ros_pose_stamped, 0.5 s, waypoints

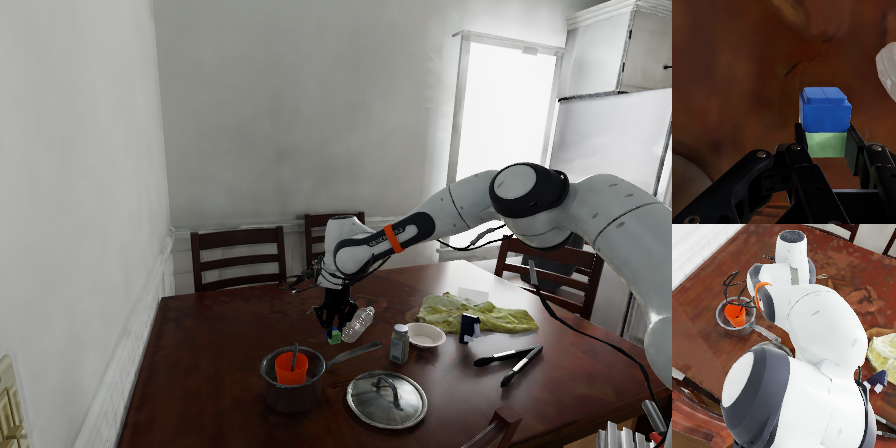R 721 -147 69, 3 1 -100, -43 -90 -2, 31. Camera 182 574 601, 59 -78 -22, -79 -61 3
pose: {position: {x: 0.7208, y: -0.1468, z: 0.0693}, orientation: {x: -0.975, y: 0.223, z: -0.013, w: 0.007}}
gripper: {position: 0.0312}

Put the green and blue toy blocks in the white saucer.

pose: {position: {x: 0.7091, y: -0.1440, z: 0.0794}, orientation: {x: -0.976, y: 0.219, z: 0.000, w: -0.001}}
gripper: {position: 0.0000}
